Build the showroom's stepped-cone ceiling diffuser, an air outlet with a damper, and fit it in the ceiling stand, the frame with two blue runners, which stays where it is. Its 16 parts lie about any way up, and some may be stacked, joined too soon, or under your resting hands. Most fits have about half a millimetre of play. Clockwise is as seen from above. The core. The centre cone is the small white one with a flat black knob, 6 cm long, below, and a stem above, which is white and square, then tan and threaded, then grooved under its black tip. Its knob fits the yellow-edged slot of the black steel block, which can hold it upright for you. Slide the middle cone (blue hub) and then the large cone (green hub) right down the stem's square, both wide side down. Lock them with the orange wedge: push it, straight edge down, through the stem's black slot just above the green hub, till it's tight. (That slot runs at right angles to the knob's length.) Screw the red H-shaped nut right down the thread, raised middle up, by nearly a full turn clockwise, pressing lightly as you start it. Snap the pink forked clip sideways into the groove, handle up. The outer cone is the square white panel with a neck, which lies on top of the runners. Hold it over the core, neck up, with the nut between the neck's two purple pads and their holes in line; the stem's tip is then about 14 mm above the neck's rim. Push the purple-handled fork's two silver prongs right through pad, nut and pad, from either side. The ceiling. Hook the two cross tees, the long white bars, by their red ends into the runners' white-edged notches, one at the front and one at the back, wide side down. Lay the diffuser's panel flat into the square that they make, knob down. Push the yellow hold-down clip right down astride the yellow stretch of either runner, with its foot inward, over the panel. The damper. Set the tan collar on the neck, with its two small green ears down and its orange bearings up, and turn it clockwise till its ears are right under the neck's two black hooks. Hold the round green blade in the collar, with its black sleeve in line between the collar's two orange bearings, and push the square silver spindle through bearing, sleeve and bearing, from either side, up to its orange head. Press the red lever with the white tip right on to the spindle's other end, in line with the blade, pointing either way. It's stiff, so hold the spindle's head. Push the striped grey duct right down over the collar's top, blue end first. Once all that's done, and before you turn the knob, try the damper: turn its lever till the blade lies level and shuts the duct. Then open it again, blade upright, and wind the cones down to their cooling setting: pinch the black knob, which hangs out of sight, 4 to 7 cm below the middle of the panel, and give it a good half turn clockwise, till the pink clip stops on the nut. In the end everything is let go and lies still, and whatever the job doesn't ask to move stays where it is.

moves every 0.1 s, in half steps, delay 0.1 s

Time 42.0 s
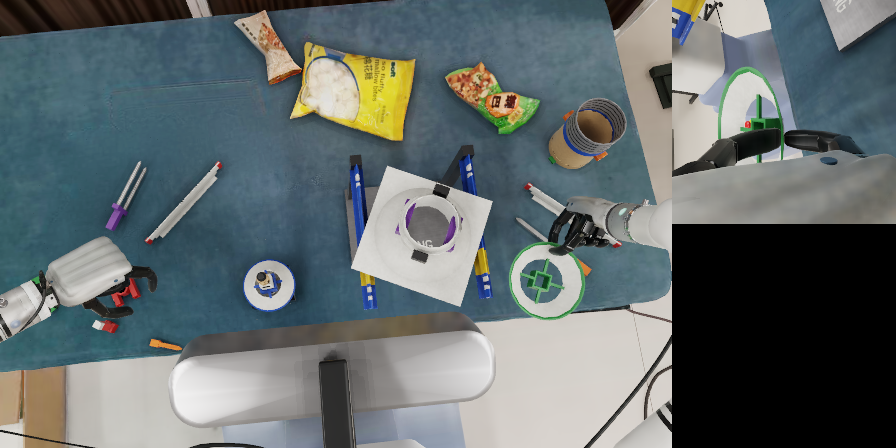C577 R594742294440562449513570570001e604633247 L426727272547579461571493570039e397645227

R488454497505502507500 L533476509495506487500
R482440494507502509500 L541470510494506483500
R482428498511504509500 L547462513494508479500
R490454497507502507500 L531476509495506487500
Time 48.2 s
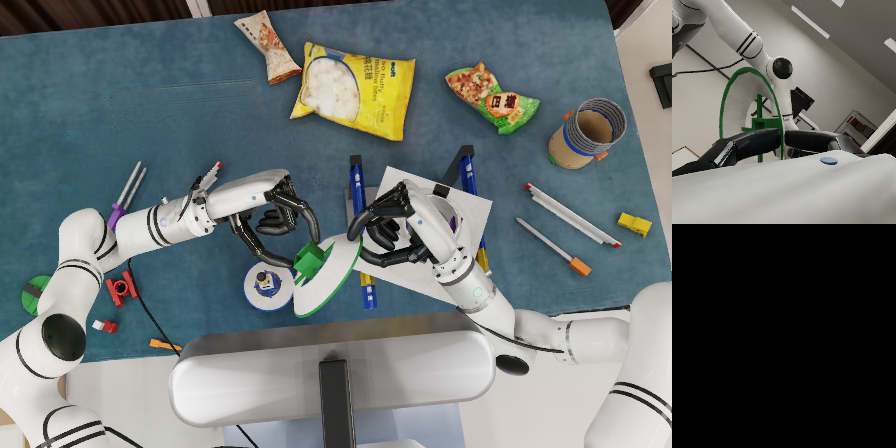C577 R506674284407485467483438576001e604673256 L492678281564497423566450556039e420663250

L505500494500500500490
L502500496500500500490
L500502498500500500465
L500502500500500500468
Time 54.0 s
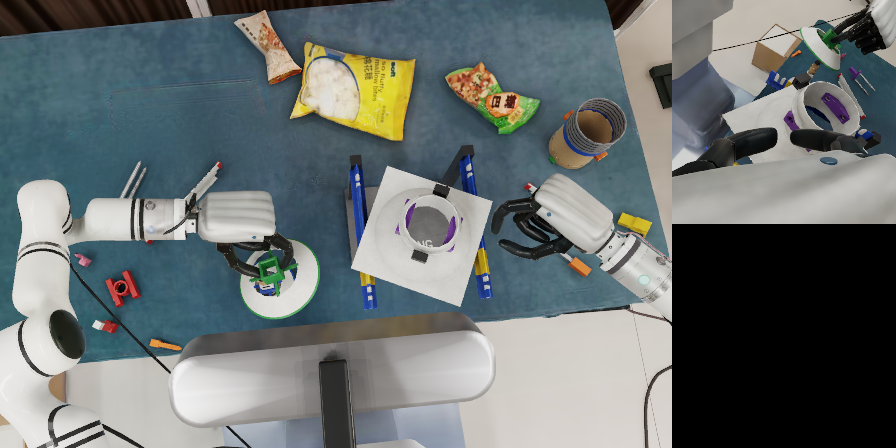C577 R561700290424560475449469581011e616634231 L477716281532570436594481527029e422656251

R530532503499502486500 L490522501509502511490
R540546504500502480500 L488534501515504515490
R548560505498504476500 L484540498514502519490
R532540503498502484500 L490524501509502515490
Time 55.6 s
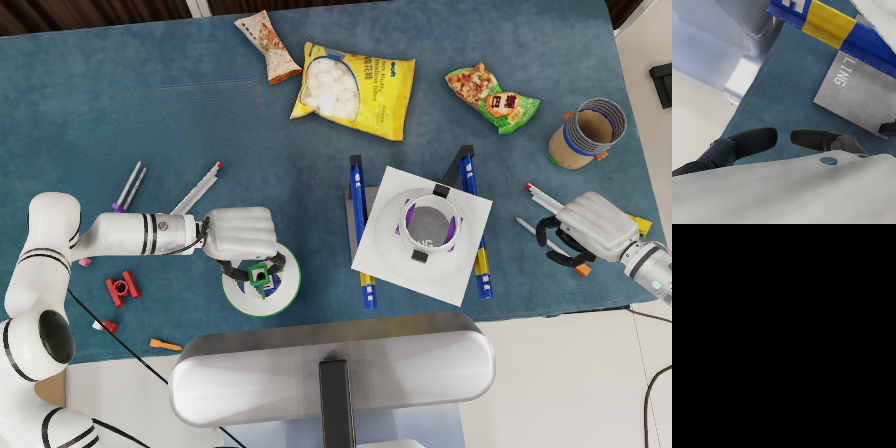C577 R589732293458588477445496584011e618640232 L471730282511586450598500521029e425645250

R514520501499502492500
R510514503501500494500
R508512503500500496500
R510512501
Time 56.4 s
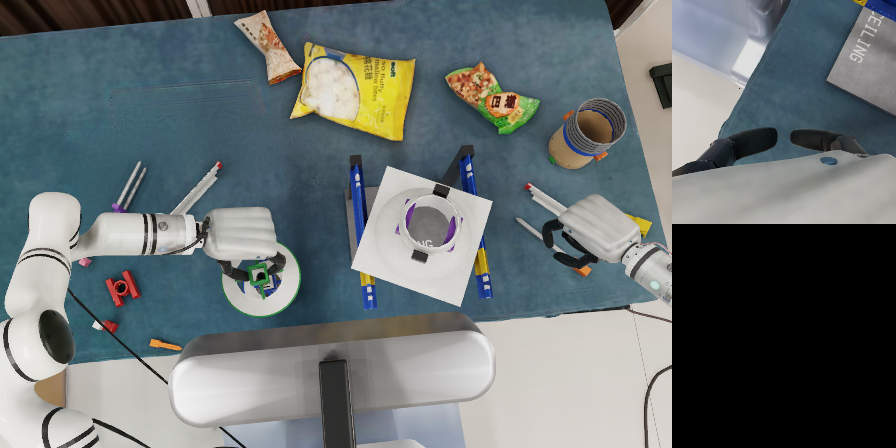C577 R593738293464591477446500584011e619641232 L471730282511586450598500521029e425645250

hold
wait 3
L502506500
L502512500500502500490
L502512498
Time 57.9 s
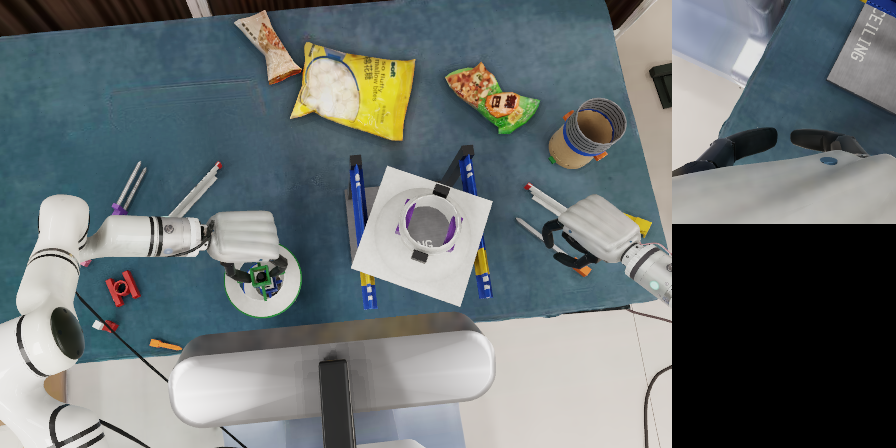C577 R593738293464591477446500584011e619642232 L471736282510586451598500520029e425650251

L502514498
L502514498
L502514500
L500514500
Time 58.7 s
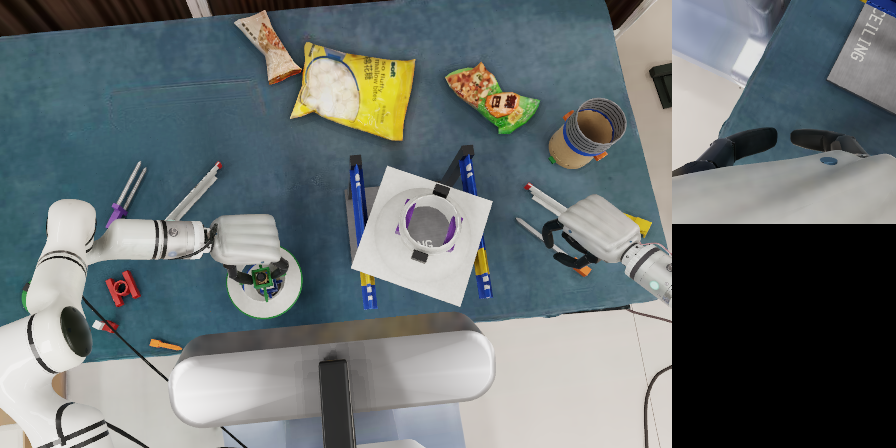C577 R593738293464591477446500584011e619642232 L471741282510586450598500520029e425655252

L500514498
L502514498
L502514500
L502514500
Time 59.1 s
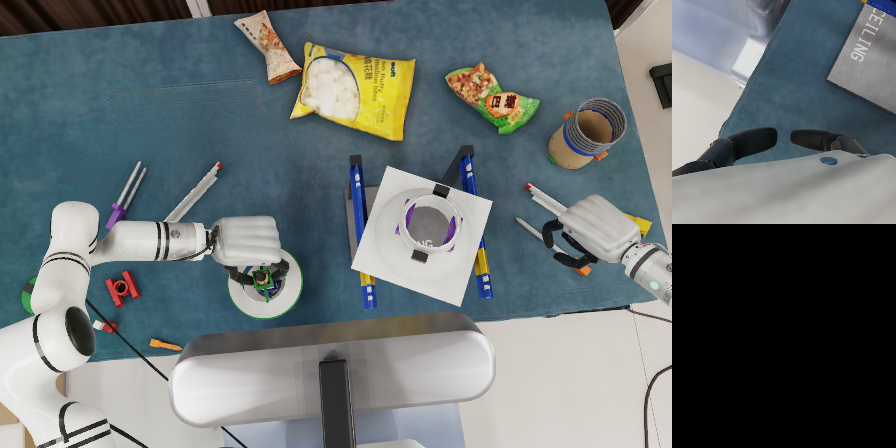C577 R593738293464591477446500584011e619642232 L471744282510586451598500520029e425658252

L502514498
L500512498
L500512500
L500514500
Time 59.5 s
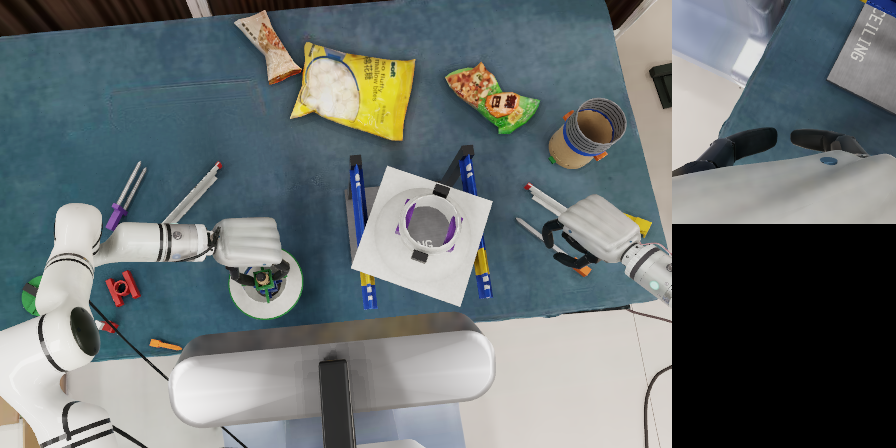C577 R593738293464591477446500584011e619642232 L471746282510586451598500520029e425660252

L502514498
L502514496
L500512498
L500514498
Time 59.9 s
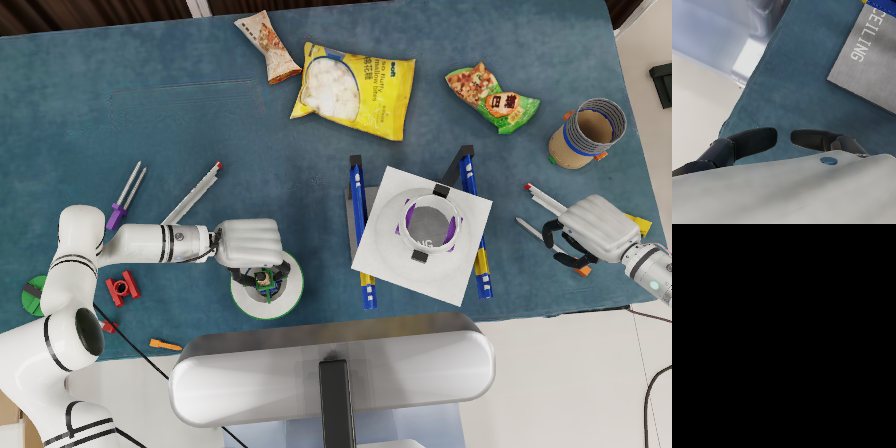C577 R593738293464591477446500584011e619642232 L471749282510586451598500520029e425663252

L500514498
L500516498
L500514498
L500514498
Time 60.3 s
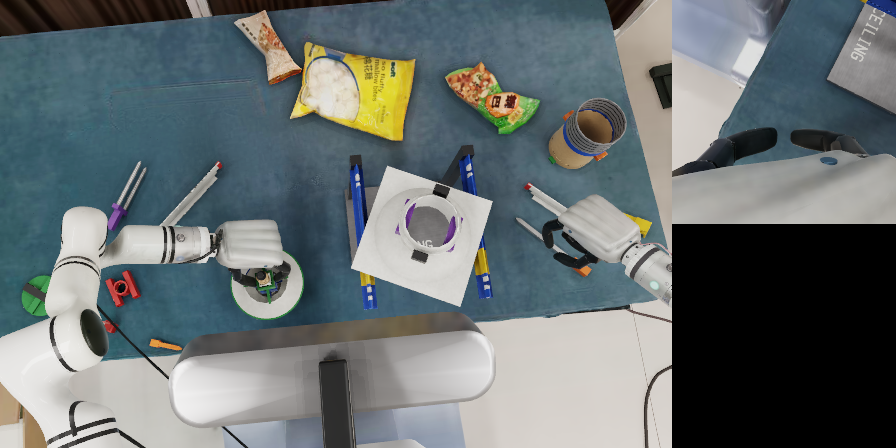C577 R593738293464591477446500584011e619642232 L471752282510586451598500520029e425666252

L500512498
L500514498
L500510498
L500504498
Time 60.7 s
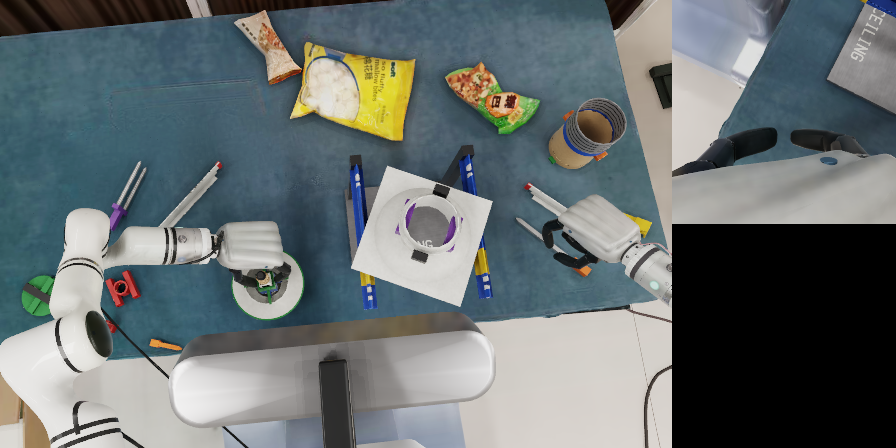C577 R593738293464591477446500584011e619642232 L471754282510586451598500520029e426668252

hold
hold
L500502498500500500514
L500502498500500500505
hold
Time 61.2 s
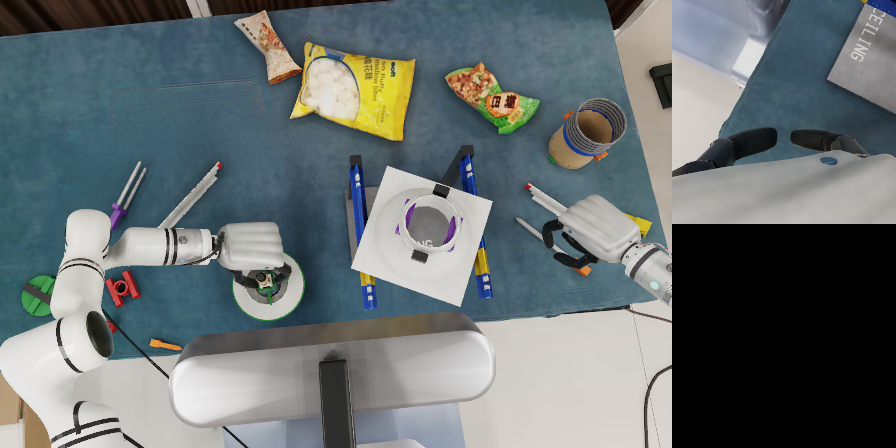C577 R593738293464591477446500584011e619642232 L471754282510586451598500520029e426668252

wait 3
L500500502500500500518
L500498502500500500518
L500498500498500500509
hold
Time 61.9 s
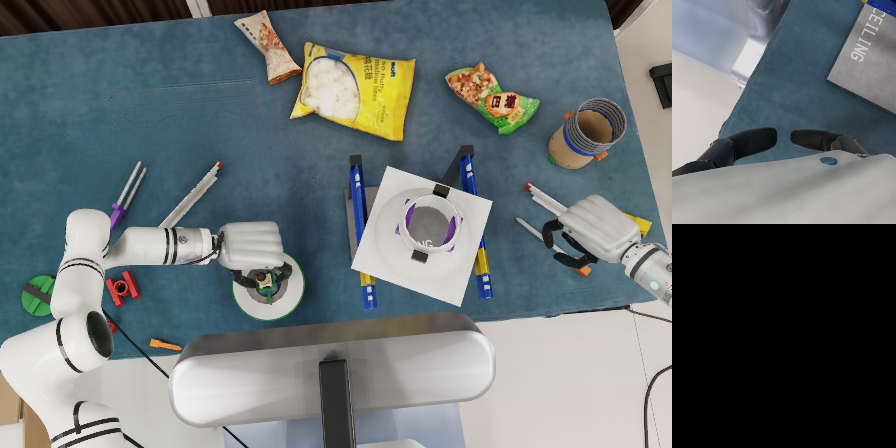C577 R593738293464591477446500584011e619642232 L471754282510586450598500520038e426668252

hold
hold
hold
hold
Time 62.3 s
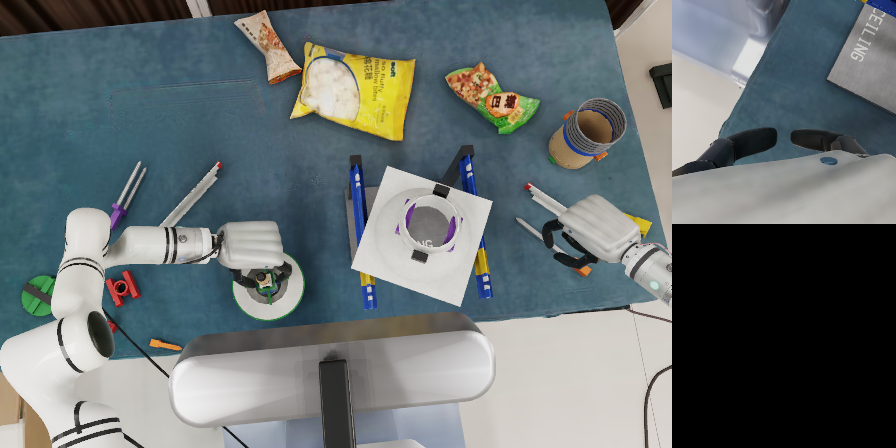C577 R593738293464591477446500584011e619642232 L471754282510586450598500520038e426667252

hold
L497472514502498500500
L493446527
L486418543515488495500
L480406542525480492500
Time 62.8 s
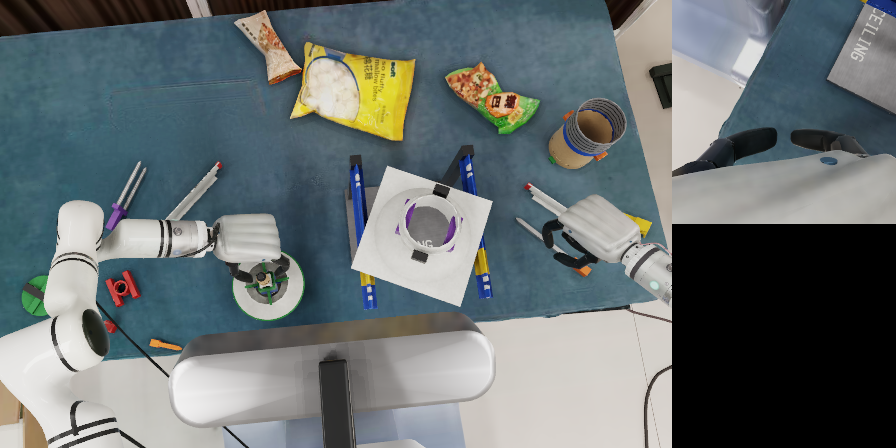C577 R593738293464591477446500584011e619642232 L470745286513588454597498523038e424660251

L474396542525474490500
L474394544527472491500
L469410533525470492486
L463420525523470492486
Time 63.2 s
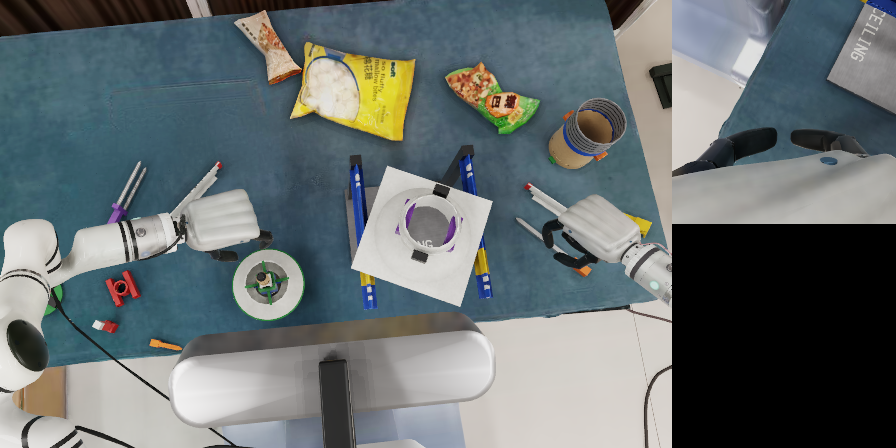C577 R593738293464591477446500584011e619642232 L464724293527593476590485541034e415641243

L453442509521466494494
L450458499519464494500
L443480482513464495500
L440492476510462497500
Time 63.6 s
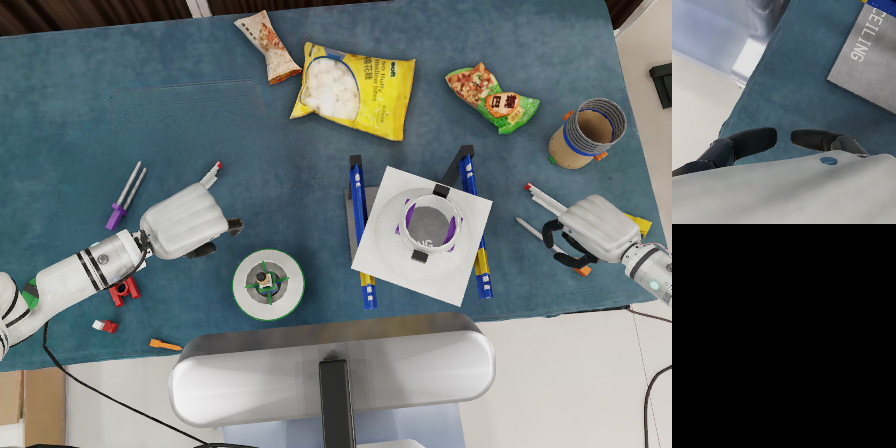C577 R593738293464591477446500584011e619642232 L455718292533594494579476556030e408634234

L439508468508462497500
L441516464506464497500e457510452
L458514474502476496500
L460518474502478498500
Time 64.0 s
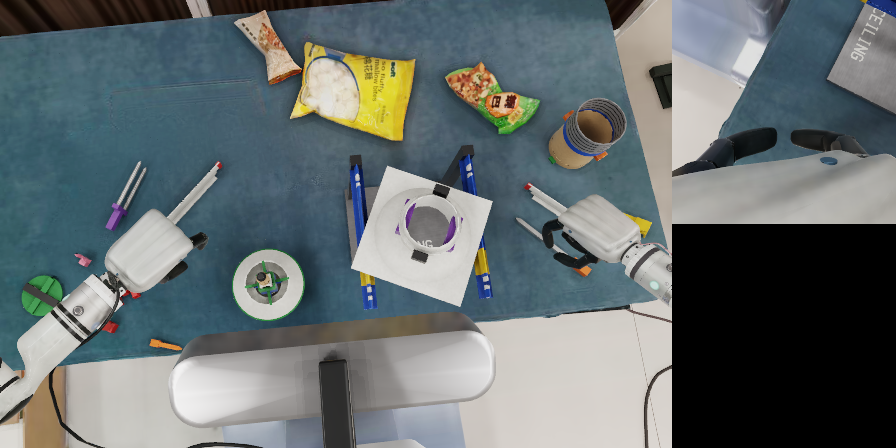C577 R593738293464591477446500584011e619642232 L444721286534594506565472571030e400634226

L455526469504474500500
L457532464500474498500
L461536466498476500500
L461542464496478502500
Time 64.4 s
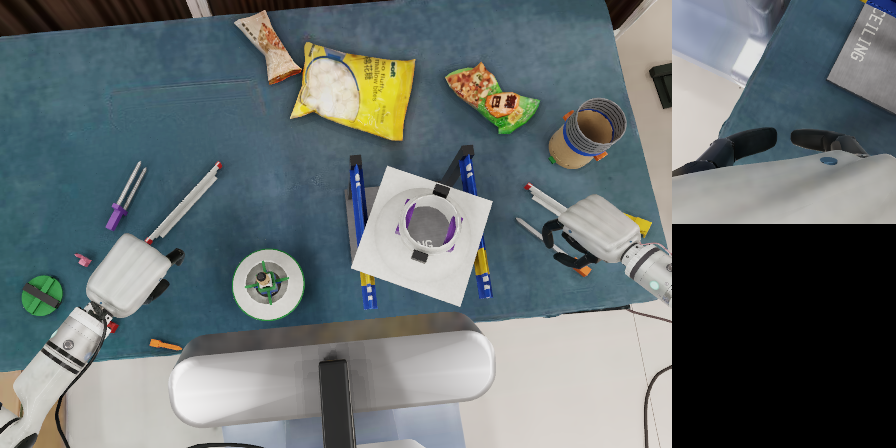C577 R593738293464591477446500584011e619642232 L435726280530594514552471580030e395639221

L460548462496478500500
L476528478498486500500
L482534478494488499500
L476546474492486503500
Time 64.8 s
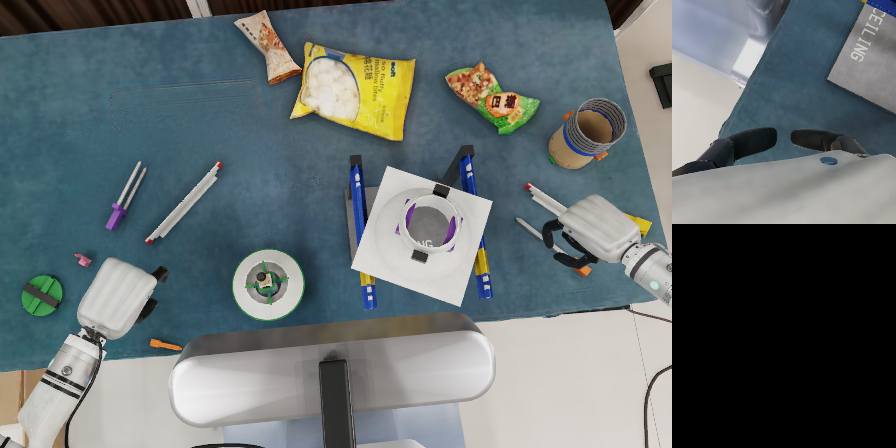C577 R593738293464591477446500584011e619642232 L429734274528595515543474586030e392646218

L469558465490484503500
L482534478494490501500
L484538480494492503500
L482552476490490503500
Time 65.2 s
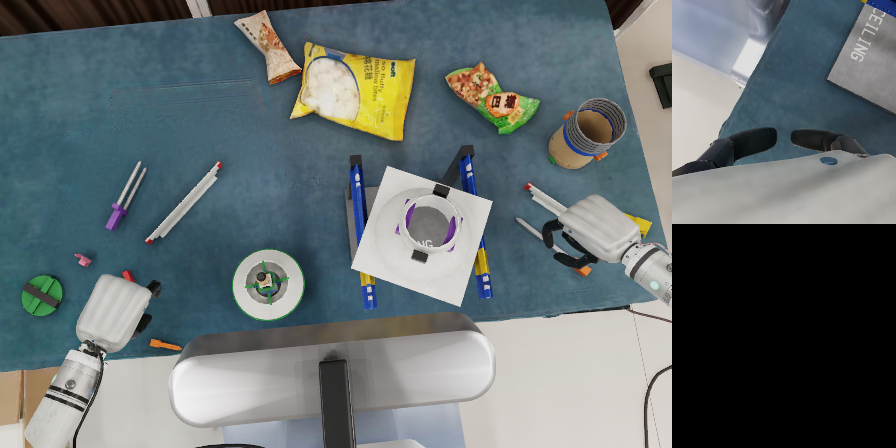C577 R593738293464591477446500584011e619642232 L425743269524596512536479591030e390652217

L479564468488488503500
L488540481492494503500
L488540481492494503500
L480552476489490505500
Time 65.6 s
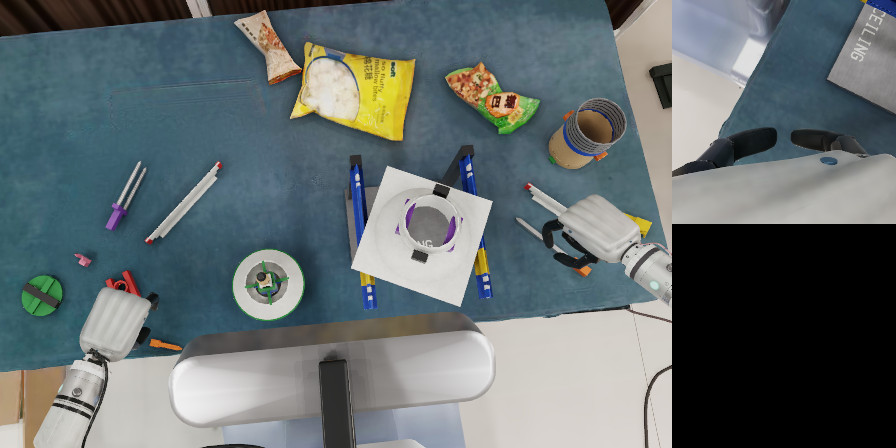C577 R593738293464591477446500584011e619642232 L421752265522597507531486594030e389658216

L481560470488490503500
L488540479492494501500
L490532483494494501500
L489532485494494503500
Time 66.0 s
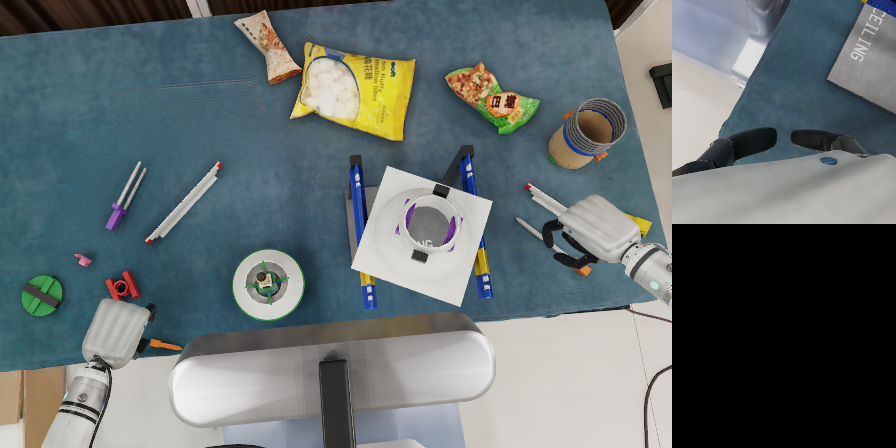C577 R593738293464591477446500584011e619642232 L418761260520598502526493596030e389663215

L489532485492494503500
L493524489494496501500
L493520491
L495516493498498502500
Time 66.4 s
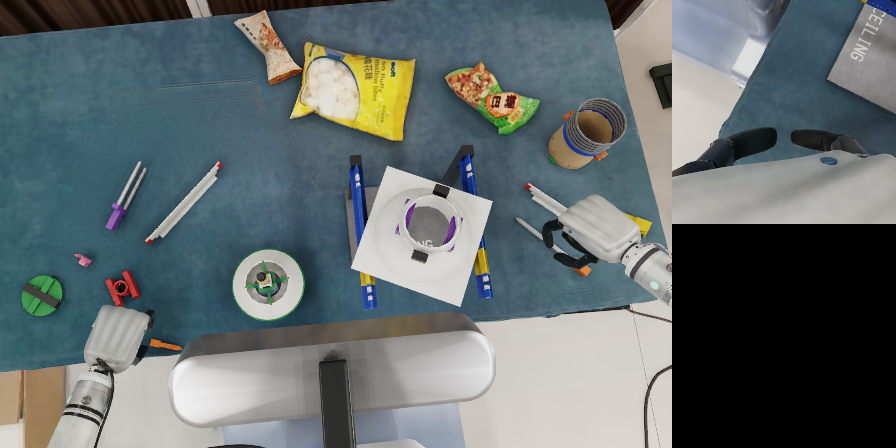C577 R593738293464591477446500584011e619642232 L416767258518598499523497597030e389666215

L497514494
L497512494496498500500
L497512494
L494512495498498502500
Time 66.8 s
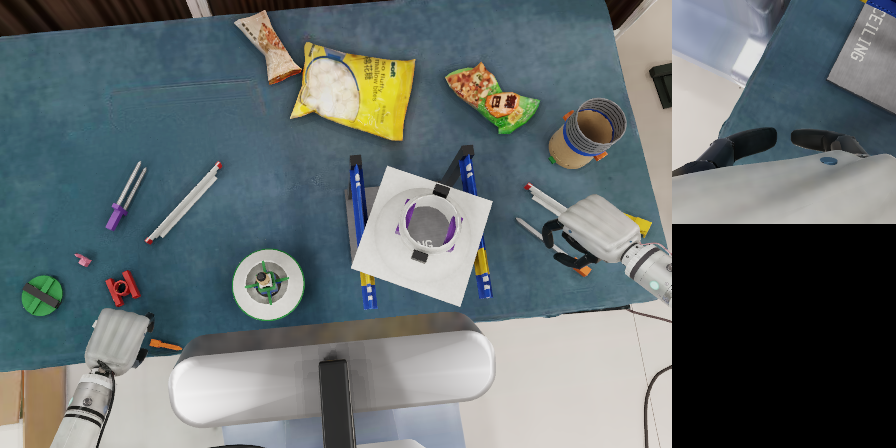C577 R593738293464591477446500584011e619642232 L415769257518598497522499598030e389668214

L496510496
L498506498
hold
hold
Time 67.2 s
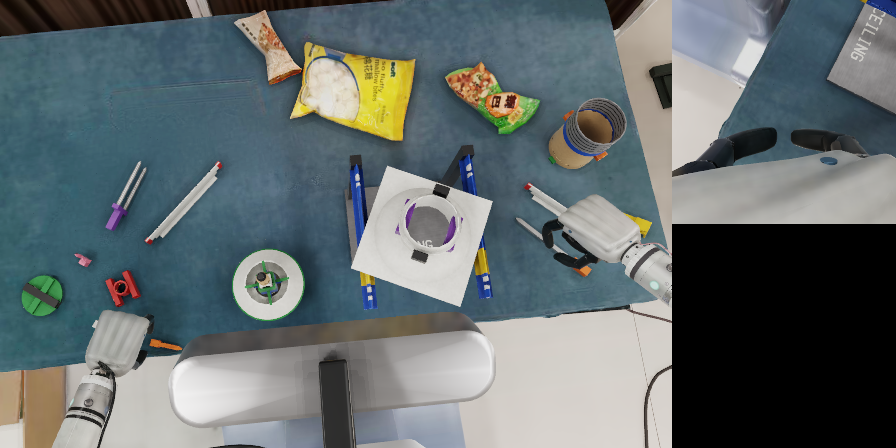C577 R593738293464591477446500584012e619642232 L415770256517598497521499598030e389669214

hold
L504520500
L506542499498498500500
L510542497
L508532497
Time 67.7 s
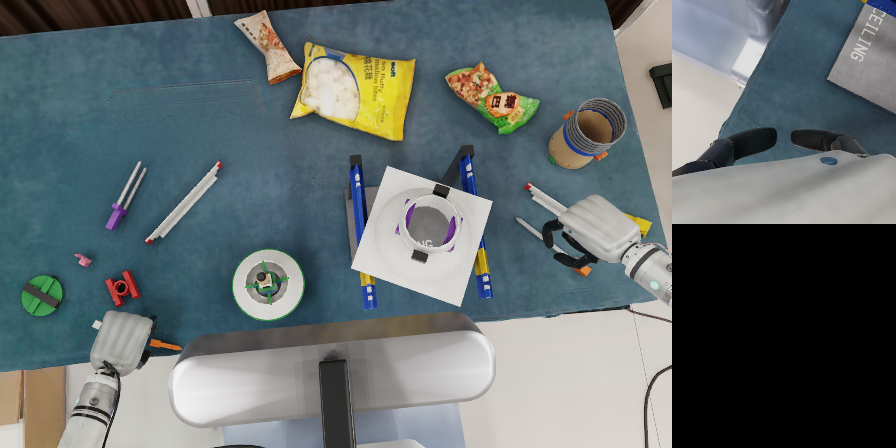C577 R593738293464591477446500584012e619642232 L415776256517598496520500598030e390673214

L506518501500500500488
L504512500500500500488
L502504500500500500483
L500502500500500500487
